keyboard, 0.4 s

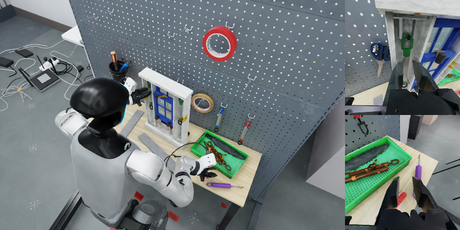R 188 953 457, 81 58 9, 13 -3 -99, 27. L -107 729 740, 79 14 59, 60 -4 -80, 20. Camera 1014, 0 77 64, 100 0 0

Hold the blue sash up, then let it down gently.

R> a43 r2 w40 k1 q9 l3 x5 L> a22 r1 s15 i1 e1 l1 x1
